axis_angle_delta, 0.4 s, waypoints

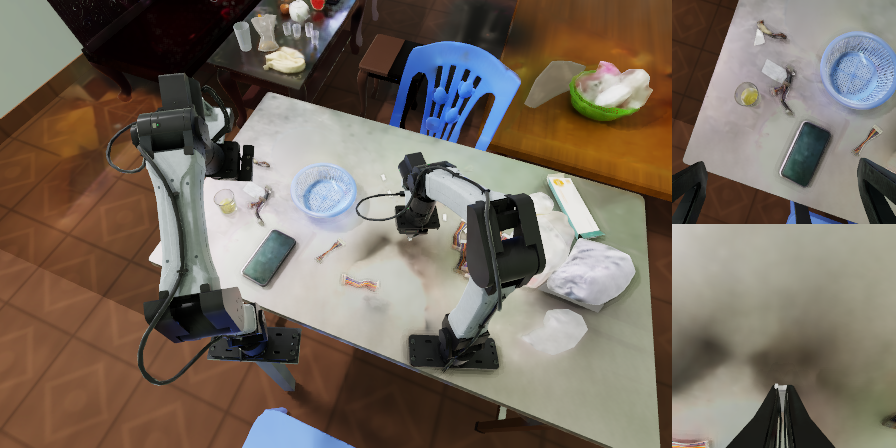R 288 -143 53, 2 0 -100, 8 -100 0, 6. L 269 276 319, 48 2 -88, 1 -100 -2, 98. Camera -186 34 884, 51 2 -86, 4 -100 0

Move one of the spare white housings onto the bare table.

right position: 18.9 -2.0 0.8; rotation: -0.02 -0.63 0.77 13.1; gripper: 0.0
